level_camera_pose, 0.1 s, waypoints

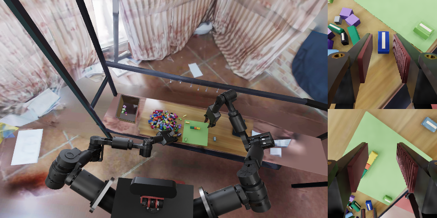R 348 1322 569, 0 100 1, 41 0 -91, 38. L 133 1410 516, 59 71 39, 54 1 -84, 27. Camera 1435, 2 89 46, 100 -2 0
R587831392500600501541500409038 L533853379559571539554501416027

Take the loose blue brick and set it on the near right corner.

R587831392500600501541500409039 L533854379558571539554501416012
